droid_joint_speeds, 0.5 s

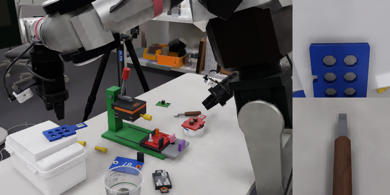R joints -10 -66 62 -75 151 33 99, 199 -313 48, 54 55 -64, 72 -70 0, 30. L joints -49 64 -33 -86 68 84 -11, 385 347 218, -1 1 -100, 97 -24 -1, 73. Camera -308 795 590, 56 -73 -39, -79 -61 0

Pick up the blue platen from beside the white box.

[0.00, 0.00, 0.00, 0.00, 0.00, 0.00, 0.00, 0.66, 0.02, -0.08, -0.04, 0.20, -0.05, -0.12, 0.13, 0.05]
